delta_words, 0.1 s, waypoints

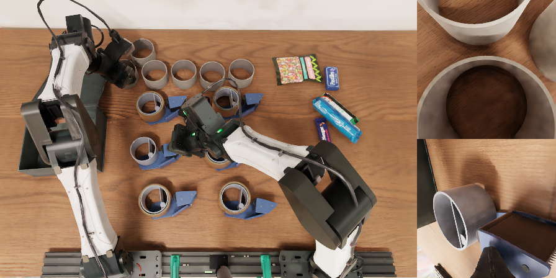R -98 713 227, -71 71 4, 70 71 -6, 0. L -266 739 485, 28 90 34, 80 -2 -60, 80. Camera 777, 1 94 33, 100 -1 0

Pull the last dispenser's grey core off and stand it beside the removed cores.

R right 4 down 13 near 5 tipnear 1 tipright 2 open 1 L left 1 up 1 away 1 tipaway 0 close 17
